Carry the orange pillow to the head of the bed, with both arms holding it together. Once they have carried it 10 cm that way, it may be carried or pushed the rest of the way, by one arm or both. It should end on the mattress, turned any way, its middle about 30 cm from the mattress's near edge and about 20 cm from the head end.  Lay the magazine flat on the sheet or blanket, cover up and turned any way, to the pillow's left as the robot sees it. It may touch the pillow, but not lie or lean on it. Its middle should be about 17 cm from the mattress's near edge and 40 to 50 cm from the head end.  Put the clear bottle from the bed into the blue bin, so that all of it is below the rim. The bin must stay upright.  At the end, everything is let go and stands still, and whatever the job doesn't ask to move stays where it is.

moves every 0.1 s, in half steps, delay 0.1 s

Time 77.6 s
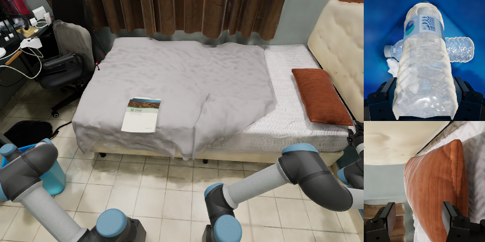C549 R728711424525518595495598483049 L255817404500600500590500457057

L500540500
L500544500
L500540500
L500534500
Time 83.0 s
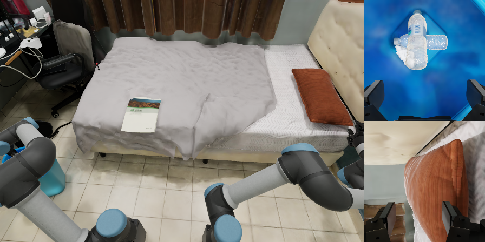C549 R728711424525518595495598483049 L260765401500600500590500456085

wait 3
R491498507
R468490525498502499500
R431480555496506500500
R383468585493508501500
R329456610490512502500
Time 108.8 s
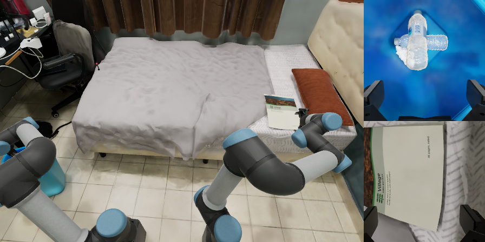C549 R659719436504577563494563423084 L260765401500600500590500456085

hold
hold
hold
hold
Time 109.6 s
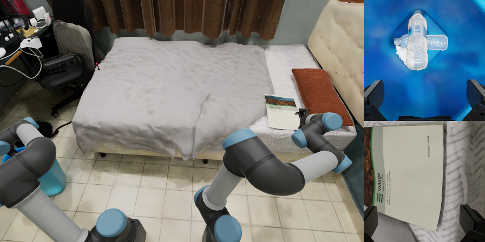C549 R659718436504577563495563423084 L260765401500600500590500456085

hold
hold
hold
hold
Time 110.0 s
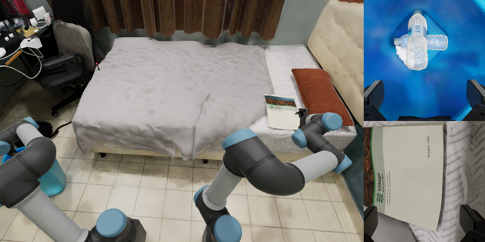C549 R659718436504577563495563423084 L260765401500600500590500456085

done
